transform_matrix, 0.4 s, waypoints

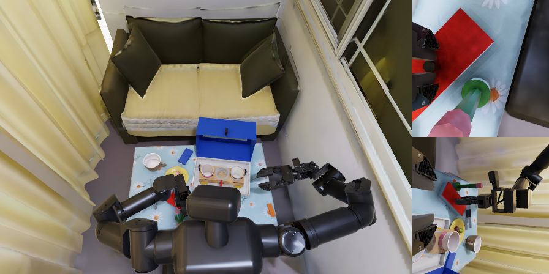R 330 -248 252, -4 95 -32, 100 4 1, 36. L 302 136 52, -1 1 -100, -25 97 1, 18. Camera -143 45 1392, 54 -3 -84, -5 -100 1
right matrix: -0.020 0.999 -0.041 0.330 0.318 0.045 0.947 -0.248 0.948 0.006 -0.318 0.252; gripper: 0.036
left matrix: -0.969 -0.247 -0.007 0.302 -0.247 0.969 0.006 0.136 0.005 0.008 -1.000 0.052; gripper: 0.018

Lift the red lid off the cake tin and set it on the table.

right matrix: -0.020 0.999 -0.041 0.330 0.317 0.045 0.947 -0.248 0.948 0.006 -0.318 0.252
left matrix: -0.969 -0.247 0.001 0.297 -0.247 0.969 0.004 0.084 -0.002 0.004 -1.000 0.119; gripper: 0.003
